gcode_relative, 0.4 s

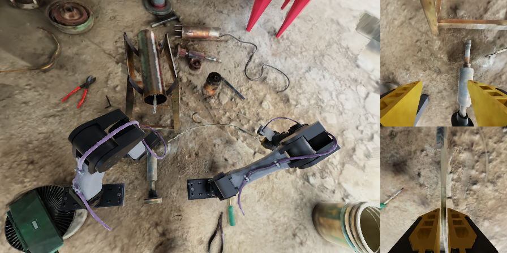R 215 -580 243, 15 11 -98, 77 -64 5, 8. L 204 104 189, 31 18 -93, 9 -98 -16, 75. Camera 18 -3 1025, 34 -19 -92, -6 -98 18

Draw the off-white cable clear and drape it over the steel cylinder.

T1 G91 G1 X-6.9 Y44.1 Z87.2 A-1.1 B-3.4 C2.0 S0.0
T2 G91 G1 X-0.9 Y62.2 Z89.5 A-5.8 B-5.3 C-3.0 S84.5
